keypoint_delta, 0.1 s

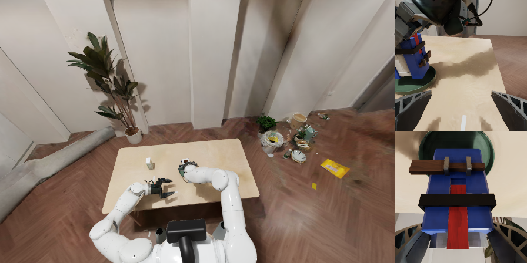R -94 1122 703, -21 66 72, -96 0 -28, 60. L -194 1159 520, 90 36 26, 27 0 -96, 79. Camera 1257, 0 73 68, 100 0 0

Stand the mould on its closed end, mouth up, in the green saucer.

R500510498463500490542500513 L500500500501500496498500505
